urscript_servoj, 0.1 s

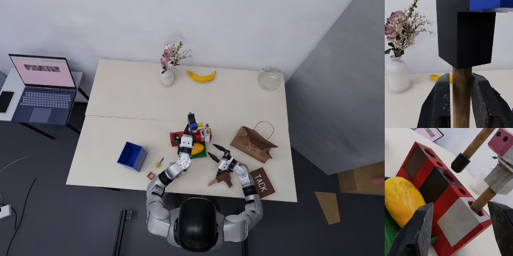R joints -25 -39 24 16 11 -34 31, 336 -60 126, 53 84 -1, 68 -42 60, 46. L joints -44 23 -29 -14 -37 25 44, 415 51 241, 99 -9 12, -9 -100 1, 15. Camera 66 27 1124, 35 2 -93, 8 -100 1
servoj([-0.4438, -0.6795, 0.4121, 0.2826, 0.1988, -0.5882, 0.5451]) # right
rq_move(118) # right
servoj([-0.7700, 0.3942, -0.4992, -0.2502, -0.6510, 0.4286, 0.7706]) # left
rq_move(211) # left

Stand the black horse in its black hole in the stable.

rq_move(116) # right
servoj([-0.7499, 0.3883, -0.5103, -0.2234, -0.6170, 0.3615, 0.7500]) # left
rq_move(255) # left
